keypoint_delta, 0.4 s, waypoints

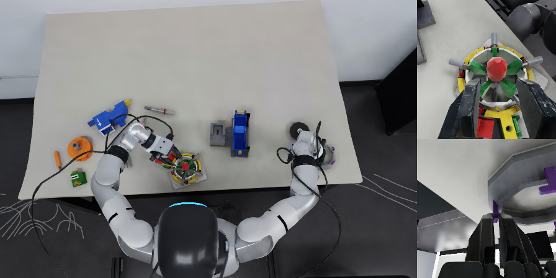R 373 1012 271, 46 87 -20, 40 0 92, 5. L -111 973 276, 69 64 -34, -46 2 -89, 32. Camera 1051, -1 94 34, 100 1 0

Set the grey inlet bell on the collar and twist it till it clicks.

R498477498498502508494502499 L493486499518489514503490493
